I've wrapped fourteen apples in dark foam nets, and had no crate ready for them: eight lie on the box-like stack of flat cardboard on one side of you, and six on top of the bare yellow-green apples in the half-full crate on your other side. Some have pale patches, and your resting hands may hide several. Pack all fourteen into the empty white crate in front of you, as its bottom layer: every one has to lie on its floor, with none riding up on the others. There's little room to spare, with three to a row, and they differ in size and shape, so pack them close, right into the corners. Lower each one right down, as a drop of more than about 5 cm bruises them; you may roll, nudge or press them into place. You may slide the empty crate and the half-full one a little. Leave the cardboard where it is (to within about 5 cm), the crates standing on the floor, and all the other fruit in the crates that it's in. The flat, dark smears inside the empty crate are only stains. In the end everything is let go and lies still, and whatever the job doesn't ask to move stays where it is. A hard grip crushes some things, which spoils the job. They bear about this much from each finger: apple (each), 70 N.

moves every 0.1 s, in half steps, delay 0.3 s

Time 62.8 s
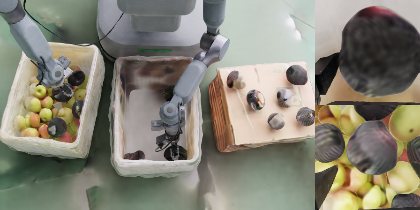C570 R396926422491599512584514447100e374773448 L529957352512590458500542591089e564879461

R500512504502492498500 L500506500
R500508502 L500506500
R498508500500494500500 L500506500
R498510500500492500500 L500506500
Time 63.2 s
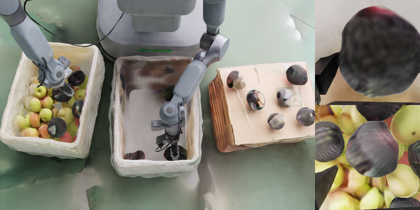C570 R396928422491599512586514451100e374774446 L529958352512590459500542591089e564879461

R498512504502494500500 L500506500
R498506502
R500506500e498508502 L500504502
R500510498500498500500e496510502 L500506500
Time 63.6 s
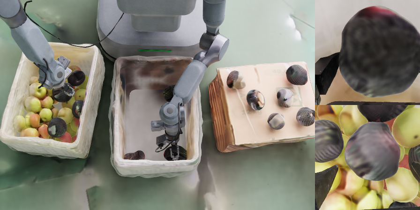C570 R395930423491599513588514455100e375775445 L529959352512590459500542591089e564879461

R498510502 L500506500
R498510502 L500508502
R498512502 L500508500
R498510500 L500510502
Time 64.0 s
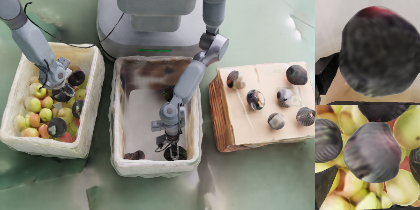C570 R395931423491599513589514457100e375776444 L529960352512590459500542591089e564879461

R498510500 L502510502
R498510498 L502510500
R498510500 L500508500
R498510498 L500508500
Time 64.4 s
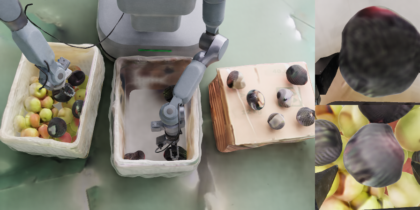C570 R395933424491599513589514456100e375778443 L529961352512590458500542591089e563879461

R498510500 L500510500
R498508500 L500508500
R498508500 L500510500
R498510498 L500510500
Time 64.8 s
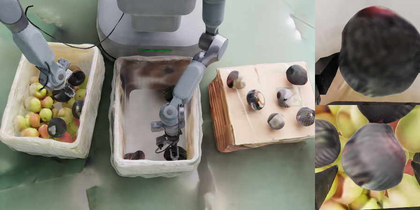C570 R395935424491599513589514456100e375779442 L529962353512590459500542591089e563879462

R498510498 L502512500
R498510498 L500512500
R498510498 L500514500
R498510500 L500514500
